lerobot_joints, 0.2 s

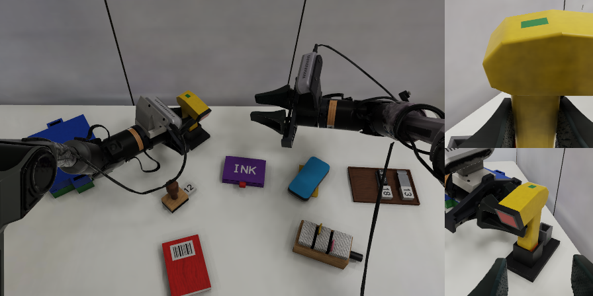R joints 5 133 -89 -83 -66 43, 496 -65 151, 30 94 -18, 95 -29 9, 40. L joints -7 138 -77 50 -55 -23, 537 88 82, 65 -73 -21, -75 -66 -1, 26. Camera -2 20 688, 59 -1 -80, -2 -100 0
{"right_j1.pos": 5.0, "right_j2.pos": 133.4, "right_j3.pos": -89.0, "right_j4.pos": -83.5, "right_j5.pos": -66.3, "right_j6.pos": 43.4, "right_grip.pos": 40, "left_j1.pos": -7.2, "left_j2.pos": 138.2, "left_j3.pos": -76.5, "left_j4.pos": 50.0, "left_j5.pos": -54.9, "left_j6.pos": -23.4, "left_grip.pos": 26}

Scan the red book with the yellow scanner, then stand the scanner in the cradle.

{"right_j1.pos": 5.0, "right_j2.pos": 133.4, "right_j3.pos": -89.0, "right_j4.pos": -83.5, "right_j5.pos": -66.3, "right_j6.pos": 43.4, "right_grip.pos": 41, "left_j1.pos": -6.6, "left_j2.pos": 139.7, "left_j3.pos": -76.9, "left_j4.pos": 49.7, "left_j5.pos": -56.1, "left_j6.pos": -22.6, "left_grip.pos": 0}
